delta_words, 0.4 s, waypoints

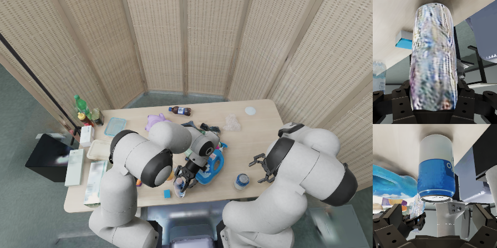R 342 1009 355, -79 54 -29, 34 -1 -94, 85. L -53 1042 301, -57 51 -65, 71 -10 -70, 45. Camera 1151, -1 83 55, 100 2 0

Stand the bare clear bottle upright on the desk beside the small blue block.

R tipaway 0 open 1 L right 2 down 7 tipright 1 open 40
